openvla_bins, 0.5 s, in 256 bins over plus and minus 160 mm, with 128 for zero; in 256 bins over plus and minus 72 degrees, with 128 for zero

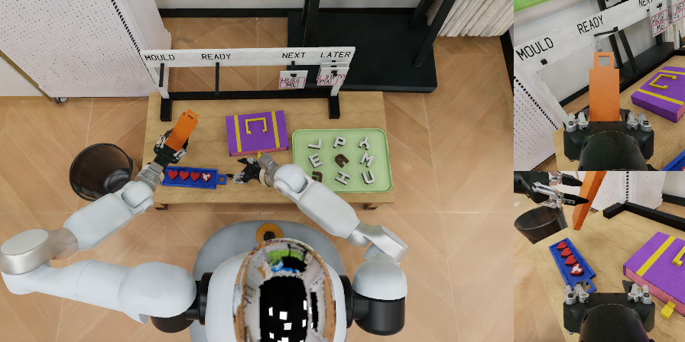R -90 -13 1366, -66 -14 74, 59 -71 39, 70. L -274 -131 1297, 31 -71 63, 83 53 19, 60. Camera 1584, -1 -29 -96

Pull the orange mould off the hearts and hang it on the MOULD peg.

172 107 128 109 162 164 108 123 84 130 162 154 88 119
